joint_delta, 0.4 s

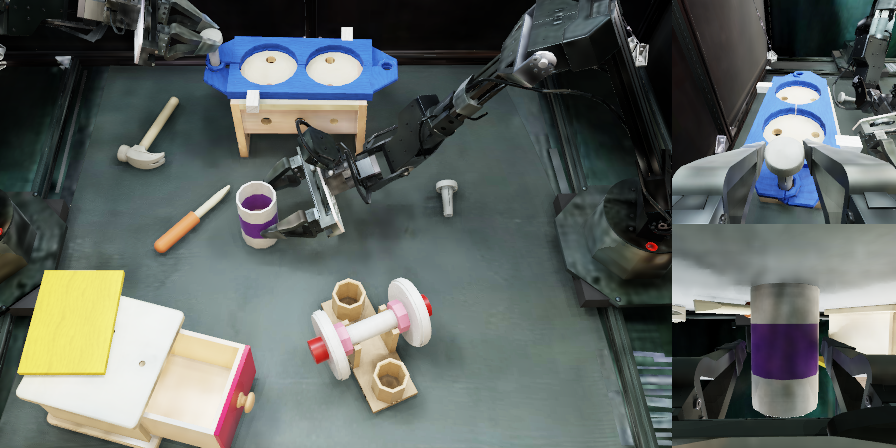R joints -18 33 29 140 51 -161, 51 72 52, -24 93 -28, -97 -25 0, 62. L joints 64 -4 42 -92 51 124, 273 148 194, 10 -93 -34, -99 -10 -2, 31. Camera -500 -11 857, 55 -3 -84, -2 -100 2

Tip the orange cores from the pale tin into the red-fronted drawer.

R500500500500500500501 L502503506490503514486
